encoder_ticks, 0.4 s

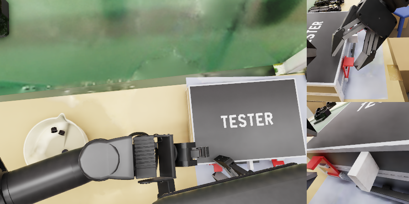R joints 29 -61 69 -131 -141 -36 24, 92 -117 86, 64 50 -59, -72 11 -69, 54. L joints -34 43 -88 -123 -58 -16 -36, 147 -76 148, -11 -71 -69, 10 69 -72, 0. Camera 190 50 904, 15 -3 -99, -22 -98 0
2382,1353,2828,563,441,1644,2324,54,1657,2534,1052,654,1389,1865,1641,0

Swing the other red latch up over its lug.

2433,1279,2838,472,458,1605,2351,56,1657,2534,1052,654,1389,1865,1641,0
